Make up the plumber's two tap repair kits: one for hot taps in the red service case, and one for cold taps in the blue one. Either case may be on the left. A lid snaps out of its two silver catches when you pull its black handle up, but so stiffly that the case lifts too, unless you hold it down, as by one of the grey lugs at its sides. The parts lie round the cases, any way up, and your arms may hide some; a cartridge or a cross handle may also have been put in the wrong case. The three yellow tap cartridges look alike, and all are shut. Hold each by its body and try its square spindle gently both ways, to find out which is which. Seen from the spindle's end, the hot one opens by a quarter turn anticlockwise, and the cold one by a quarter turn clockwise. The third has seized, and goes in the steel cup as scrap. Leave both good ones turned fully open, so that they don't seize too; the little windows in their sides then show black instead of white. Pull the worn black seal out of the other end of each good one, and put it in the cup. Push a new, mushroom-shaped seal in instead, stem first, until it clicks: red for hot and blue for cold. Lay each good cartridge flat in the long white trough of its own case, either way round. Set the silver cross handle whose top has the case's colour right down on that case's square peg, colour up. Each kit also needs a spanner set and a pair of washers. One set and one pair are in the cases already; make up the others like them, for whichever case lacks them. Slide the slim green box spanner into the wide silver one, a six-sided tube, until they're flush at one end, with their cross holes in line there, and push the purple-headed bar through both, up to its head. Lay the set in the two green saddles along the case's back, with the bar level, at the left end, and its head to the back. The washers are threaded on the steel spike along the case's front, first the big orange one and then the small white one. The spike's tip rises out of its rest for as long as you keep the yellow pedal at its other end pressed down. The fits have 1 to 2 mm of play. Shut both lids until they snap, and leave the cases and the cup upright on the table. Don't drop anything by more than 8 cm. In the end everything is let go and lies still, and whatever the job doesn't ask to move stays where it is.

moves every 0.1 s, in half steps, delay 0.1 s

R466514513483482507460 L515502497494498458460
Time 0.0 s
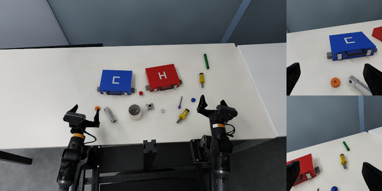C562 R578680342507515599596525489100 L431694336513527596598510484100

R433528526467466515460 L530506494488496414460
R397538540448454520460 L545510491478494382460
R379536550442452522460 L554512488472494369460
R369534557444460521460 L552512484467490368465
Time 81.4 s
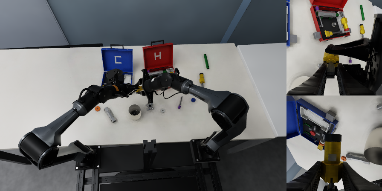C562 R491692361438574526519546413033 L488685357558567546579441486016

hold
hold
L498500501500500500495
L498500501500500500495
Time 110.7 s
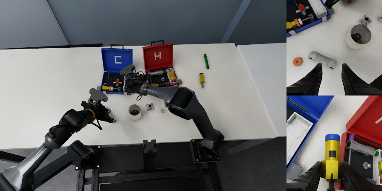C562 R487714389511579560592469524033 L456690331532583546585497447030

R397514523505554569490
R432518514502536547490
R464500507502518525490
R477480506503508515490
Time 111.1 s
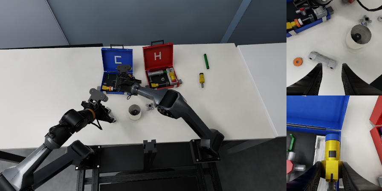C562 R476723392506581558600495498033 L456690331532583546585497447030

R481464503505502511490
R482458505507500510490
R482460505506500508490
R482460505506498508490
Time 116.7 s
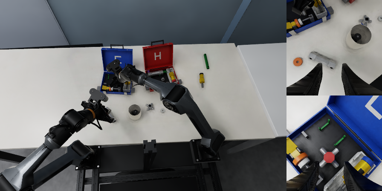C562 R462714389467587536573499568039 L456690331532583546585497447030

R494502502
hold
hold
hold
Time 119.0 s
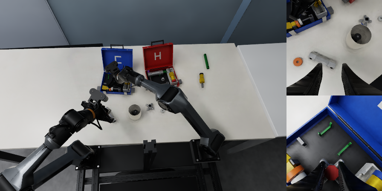C562 R457723392465586536573501569020 L456690331532583546585497447030

R501498497500500500489
R502498499499500498489
hold
hold
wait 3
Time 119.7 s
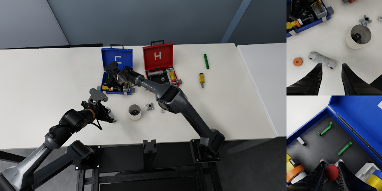C562 R457723392465587536573501568020 L456690331532583546585497447030

hold
hold
hold
hold
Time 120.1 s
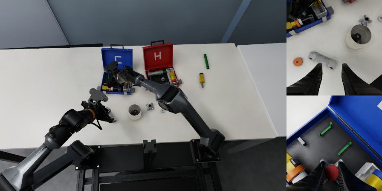C562 R457722392465587536573501568020 L456690331532583546585497447030

hold
R500476500
R500450500
R534418504499518503490
R566394509500536507490
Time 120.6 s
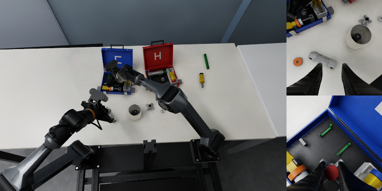C562 R459718392467588535574501568020 L456690331532583546585497447030

R606396518499558510490
R633416526498570508490
R653448527496580505490
R662470526496584505490
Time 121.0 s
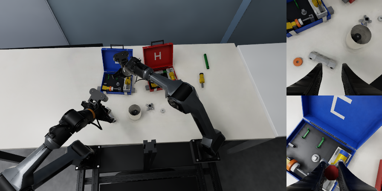C562 R478702395478587544592504538020 L456690331532583546585497447030

R665488526499584503490
R665500526502584503490
R664516525506584501490
R663530523507584500490
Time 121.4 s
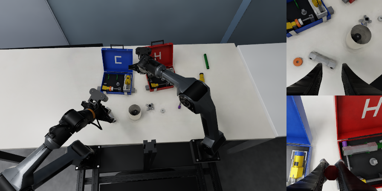C562 R505701399501587549599505491020 L456690331532583546585497447030

R649554520507578496490
R635572518504572492490
R592578511502550492490
R558584504499530491490
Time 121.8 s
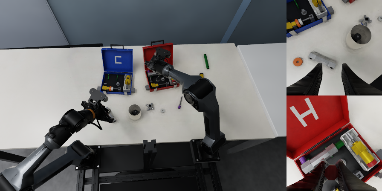C562 R527709403522585547587504452020 L456690331532583546585497447030

R526560499498512494490
R511536498
R503516501
R501512502
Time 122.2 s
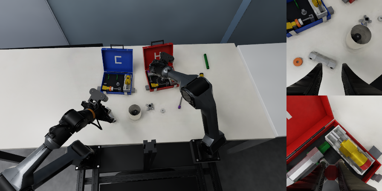C562 R530715402528585544584500446020 L456690331532583546585497447030

R501512502
R499510503
R501510502
R500508500
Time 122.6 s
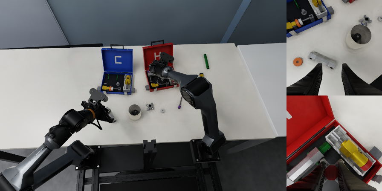C562 R530716402528585545585501447020 L456690331532583546585497447030

R502506499
hold
hold
hold
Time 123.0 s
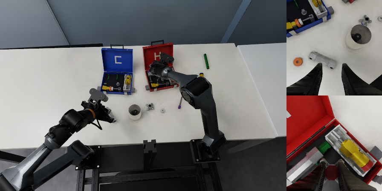C562 R530717402528585545585500447020 L456690331532583546585497447030

hold
R498502501498500501490
R497504499497500502490
R497506499495500503490
R494506499494500506490
R493508500496498505490
R491508501
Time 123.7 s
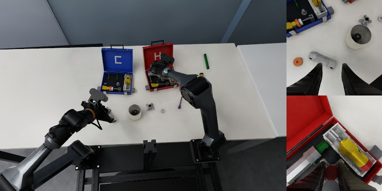C562 R531718402527586543585500447020 L456690331532583546585497447030

R491510501
R493512500
R496510501
R497506499
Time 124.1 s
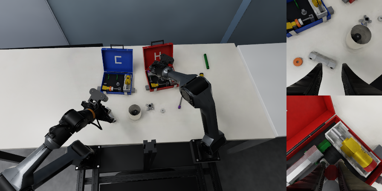C562 R530720402526587543585501448020 L456690331532583546585497447030

R499504498
R499504498
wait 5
R498502497
R498500497
R497500495
R497500495
R497504495
R497508495
R497504495
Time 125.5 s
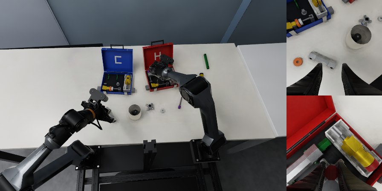C562 R530721402525587542585501447020 L456690331532583546585497447030

R498500497
R498496497
R498496497
R498496497
R498496497
R498496497
R499496498
R500496500
R500496500
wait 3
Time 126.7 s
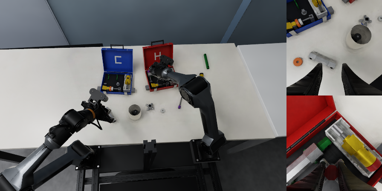C562 R530722402525587543585501448020 L456690331532583546585497447030

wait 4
R500500500
R500502500
R500504500
R500506500
R500506500498500501514
R500506500498500501509
R497506499
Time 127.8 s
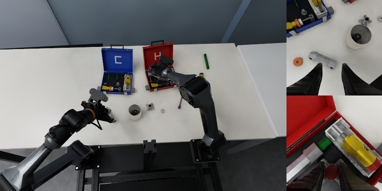C562 R530722402525587543585501448030 L456690331532583546585497447030

R497506499
R497506499
R497506499
R497504499
R495482496
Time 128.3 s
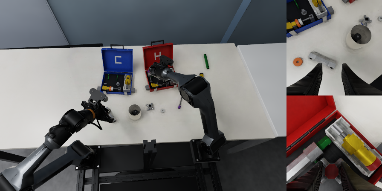C562 R530722402525587543585501448029 L456690331532583546585497447030

R492458491
R526434485494488502500
R561414483488476503500
R605426485483468504500
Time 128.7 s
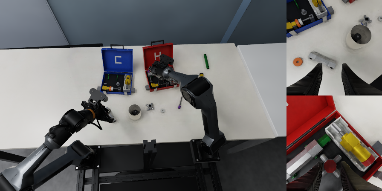C562 R532715399522589541588500453029 L456690331532583546585497447030

R635448489481466503500
R647474493483466504500
R648486497486466504500
R647498500492468506500
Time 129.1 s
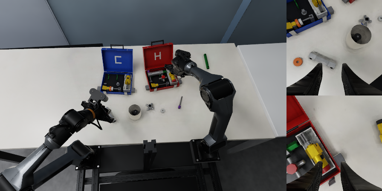C562 R556709396513594532595497469029 L456690331532583546585497447030

R645506501494468506500
R641524502496470505524
R636540502498472504524
R607554505497476502512
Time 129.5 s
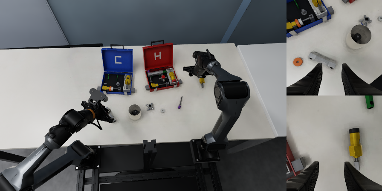C562 R580712395505596529599500484052 L456690331532583546585497447030

R580568504492480503500
R543550503494488502500
R521524505498494501500
R508504509
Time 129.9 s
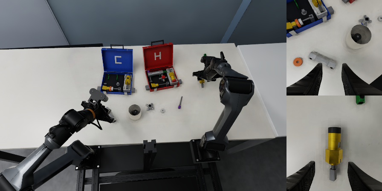C562 R589721394501597524600501493052 L456690331532583546585497447030

R507500510
R507500510
R507500510
R506500508
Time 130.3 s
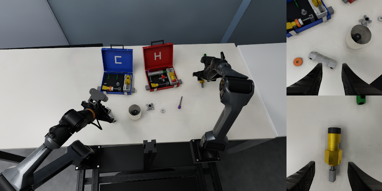C562 R589721395501597524600501493052 L456690331532583546585497447030

R504498507
R503496505
R501496504
hold
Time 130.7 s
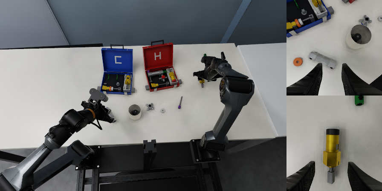C562 R590721395501597525600501493052 L456690331532583546585497447030

hold
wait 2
R500522507
R502544513
R500552514
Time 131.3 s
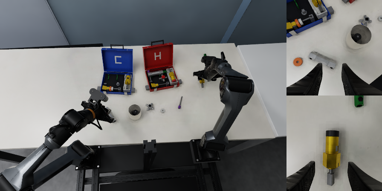C562 R590724396501597525600501493052 L456690331532583546585497447030

R499546513
R498526508
R496510505
R497502502
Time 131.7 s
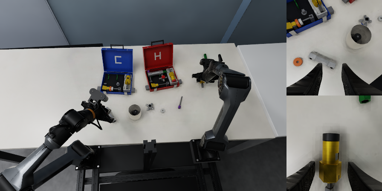C562 R590730398501597525600501492052 L456690331532583546585497447030

R496500501
R496500501500498500486
R496500501500498500486
R496500501500498500494
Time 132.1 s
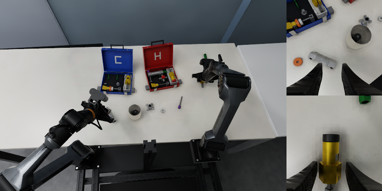C562 R590730398501597525600501493039 L456690331532583546585497447030

hold
hold
hold
R500500500500500500480
R500500500500500500480
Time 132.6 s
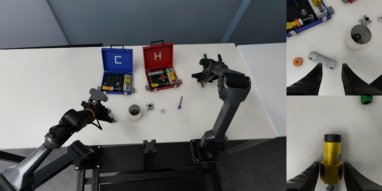C562 R590730398501597525600501493032 L456690331532583546585497447030

R500500500500500500488
R500500500500500500487
R500500500500500500487
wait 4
R499478498501502502490 L541498514507512493493
R499454498 L579496529512522485493
R468424481508524509490 L621494544523530473500
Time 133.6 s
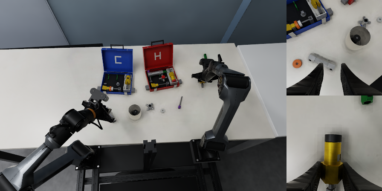C562 R589729397500597525600501493033 L460690333535581547583497444024

R439398466514546517490 L643492551531534464500
R406398450515564526490 L654490553537532458500
R388414433511570534490 L655486555540530456500
R381430423507570539490 L655482555541524458500
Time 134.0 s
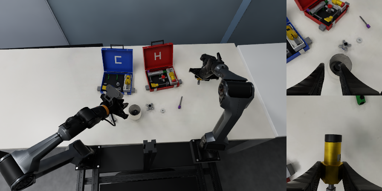C562 R576713393498594534593515465033 L484690342559562552570493429024

R379438420505568540490 L653480556541520458500
R379442420505562543490 L649480556543514464500
R379444420503558544490 L644476557546508464500
R380444422502548542490 L625472553540502470500
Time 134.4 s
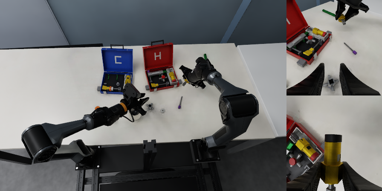C562 R555703381489591540569536437033 L509691351574539554560497420024

R380444422500542543490 L609468544534500475500
R400450430500528536490 L567472527522500483500
R418456439500520529490 L533480514512500489500
R457474461498510516490 L512486504506500494500
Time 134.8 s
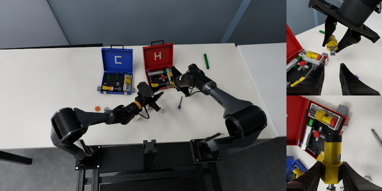C562 R535694371477587544547550427033 L521689357578524558560502420024

R487488480499506506490 L507488500
R505496489 L507488500
R507498493 L507488500
R507498493 L507490500
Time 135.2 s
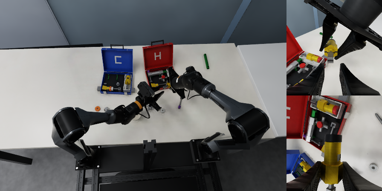C562 R532693369475586544543551426033 L522688357578523558560502420024

R508498494 L504494499
R508498494
R505500497
hold
